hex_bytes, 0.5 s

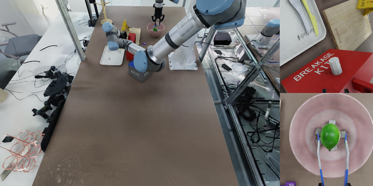R 182 830 1502, 0 100 -5, 100 0 7, 42. L -133 811 1167, 34 77 54, 41 -64 65, 29. Camera 1005, 0 81 58, 100 0 0

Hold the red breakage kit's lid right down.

80080080080080080086B6EC899811808803802A8A
